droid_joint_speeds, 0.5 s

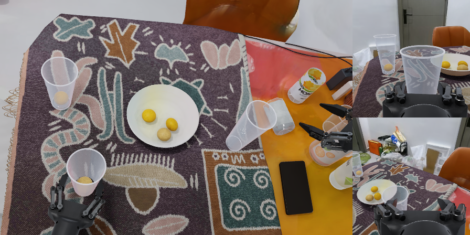R joints 10 0 -83 103 70 12 -12, 488 -321 231, 71 50 -50, 57 -82 1, 88. L joints 87 -70 -22 -90 -10 -13 6, 419 179 69, 92 -30 -25, -31 -95 0, 68. Camera 153 212 865, 44 -28 -85, -12 -96 25

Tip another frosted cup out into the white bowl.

[0.00, 0.00, 0.00, 0.00, 0.00, 0.00, 0.00, 0.00, 0.00, 0.00, 0.00, 0.00, 0.00, 0.00, 0.00, 0.34]
